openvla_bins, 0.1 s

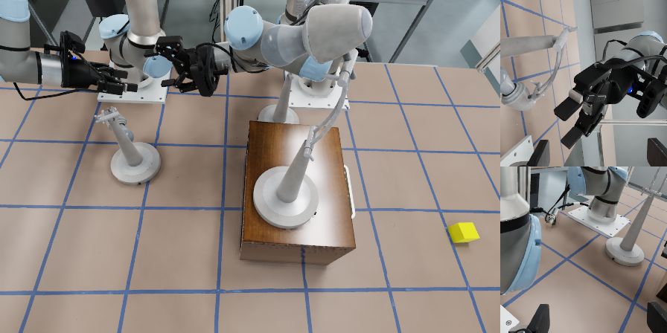R -339 -246 791, 74 -7 67, 57 60 -57, 88. L -253 -254 717, -98 7 19, -20 -56 -80, 87. Camera 825, 7 -50 -87

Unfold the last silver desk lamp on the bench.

124 128 128 127 129 129 254 126 130 130 122 131 123 255
